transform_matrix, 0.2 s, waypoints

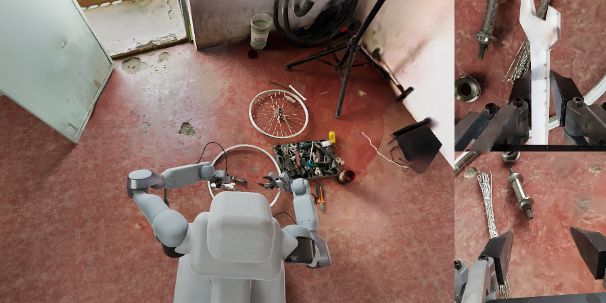R 397 -178 143, 29 62 -73, 83 -54 -13, 58. L 355 68 137, 0 -34 -94, -100 0 0, 17. Camera -21 31 1557, 40 2 -92, 6 -100 0
right matrix: 0.474 0.833 0.287 0.397 0.569 -0.538 0.622 -0.178 0.672 -0.131 -0.729 0.143; gripper: 0.058
left matrix: 0.004 -1.000 0.000 0.355 -0.939 -0.003 -0.344 0.068 0.344 0.002 -0.939 0.137; gripper: 0.017

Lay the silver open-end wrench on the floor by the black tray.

right matrix: 0.122 0.992 0.029 0.370 0.769 -0.113 0.629 -0.042 0.627 -0.055 -0.777 0.178
left matrix: -0.002 -1.000 0.003 0.355 -0.936 0.001 -0.352 0.068 0.352 -0.003 -0.936 0.137; gripper: 0.000
